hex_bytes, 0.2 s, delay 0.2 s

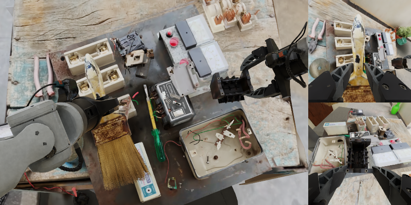R 243 825 304, -65 75 -11, -17 -1 98, 64. L -119 759 221, 25 85 46, 90 -38 22, 28. Camera 946, 0 96 29, 100 0 0

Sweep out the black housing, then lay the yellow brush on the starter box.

800800800800800800B6C8168297FF7BF803828FFF
